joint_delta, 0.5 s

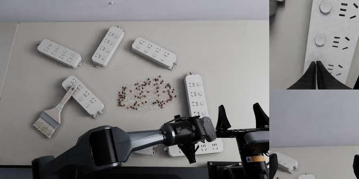R joints 3 1 -1 12 6 -7, 188 -285 250, 100 8 -1, 8 -99 -9, 100. L joints -75 133 -104 0 61 -1, 121 -150 54, 2 -9 -100, -97 -26 0, 0. Camera 3 2 875, 36 3 -93, 1 -100 -3

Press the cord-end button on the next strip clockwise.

L502519506500498503500
